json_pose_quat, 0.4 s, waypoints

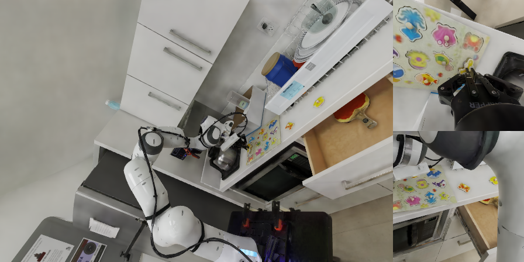R 586 205 35, -1 17 -98, -46 87 16, 11. Camera -26 -774 567, 49 86 -16, 31 -34 -89
{"arm": {"position": [0.586, 0.205, 0.035], "rotation": [0.018, -0.238, 0.967, 0.085], "gripper": 0.011}}

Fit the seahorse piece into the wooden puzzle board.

{"arm": {"position": [0.588, 0.207, 0.025], "rotation": [0.018, -0.236, 0.968, 0.084], "gripper": 0.000}}
